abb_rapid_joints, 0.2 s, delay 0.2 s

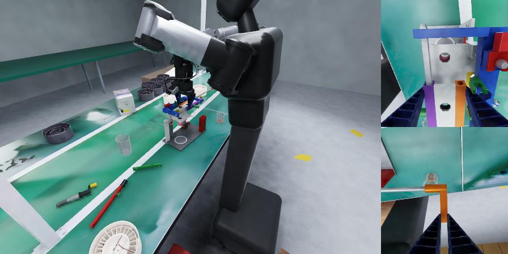R joints -73 -85 59 -115 -112 96 -32, 229 -275 257, -30 3 -95, -13 -99 1, 12. L joints -114 51 -97 -120 -79 -68 97, 278 70 220, 1 9 -100, 99 -14 0, 64. Camera -163 769 644, 41 -72 -56, -87 -50 0
T_ROB_R: MoveAbsJ [-72.6,-84.8,59.4,-115.3,-111.6,96.2,-32.0], vmax, fine, tool0;
T_ROB_R: g_MoveTo 11.7;
T_ROB_L: MoveAbsJ [-113.7,51.0,-96.6,-119.7,-78.5,-67.7,97.4], vmax, fine, tool0;
T_ROB_L: g_MoveTo 64.0;

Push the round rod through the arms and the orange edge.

T_ROB_R: MoveAbsJ [-77.4,-83.9,64.5,-115.3,-112.7,94.4,-31.0], vmax, fine, tool0;
T_ROB_R: g_MoveTo 0.0;
T_ROB_L: g_MoveTo 22.6;
